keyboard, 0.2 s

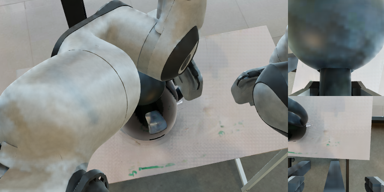R 268 688 341, 1 100 0, 97 -1 25, 78. L 66 760 438, 0 100 0, -40 0 92, 36. Camera 987, 0 90 44, 100 0 0

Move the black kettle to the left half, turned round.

L> x36
